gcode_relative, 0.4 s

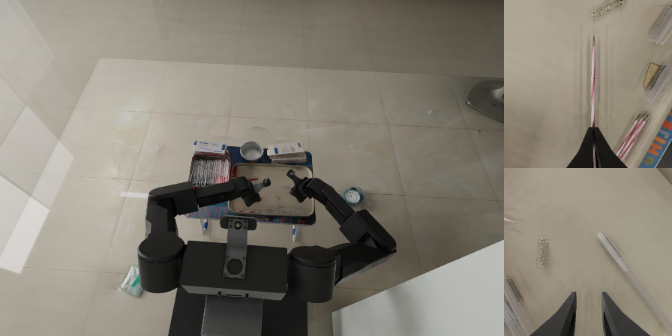R 445 -205 46, 31 39 -87, 79 -61 0, 21. L 396 -32 37, 13 -30 -95, -88 -47 3, 1. Camera -180 -43 1248, 52 2 -85, 7 -100 1

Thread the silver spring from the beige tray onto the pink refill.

T1 G91 G1 X-1.8 Y35.0 Z-2.1 A0.4 B0.2 C0.0 S22.2
T2 G91 G1 X13.1 Y34.8 Z2.4 A0.2 B0.2 C-9.8 S0.0
